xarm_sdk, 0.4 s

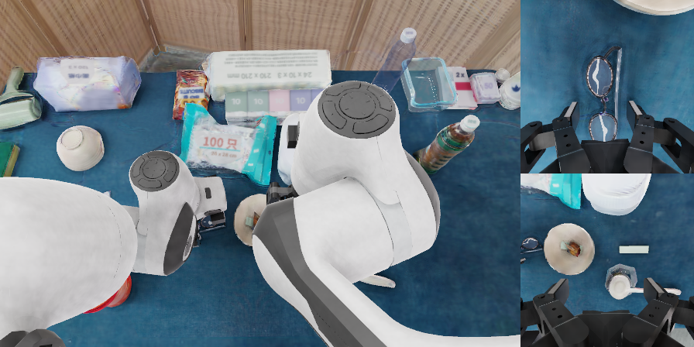R 415 -42 217, 0 0 -100, 11 -99 0, 85. L 406 193 22, 0 0 -100, -95 -32 0, 54. Camera 233 27 819, 37 3 -93, 11 -99 1
right.set_servo_cartesian([415.0, -41.6, 216.7, -179.9, -0.2, 6.2])
right.set_gripper_position(847)
left.set_servo_cartesian([406.3, 193.4, 22.5, -179.9, 0.1, -71.1])
left.set_gripper_position(543)

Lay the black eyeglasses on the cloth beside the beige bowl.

right.set_servo_cartesian([414.8, -41.7, 216.9, -179.9, -0.3, 6.2])
right.set_gripper_position(846)
left.set_servo_cartesian([406.4, 195.7, 70.6, -179.9, 0.1, -71.2])
left.set_gripper_position(845)
